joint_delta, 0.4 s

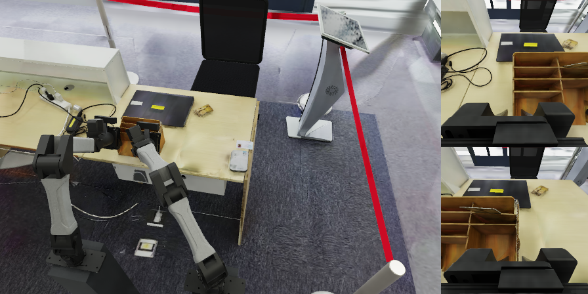R joints 42 157 139 -27 33 27, 529 134 51, 81 0 -59, 1 -100 1, 29. L joints 10 122 73 12 9 6, 530 323 53, 81 -1 -59, 0 -100 1, 30. Camera -300 -329 1087, 65 12 -75, 18 -98 0

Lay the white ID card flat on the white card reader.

R504490482499506507499 L502486486497501501500
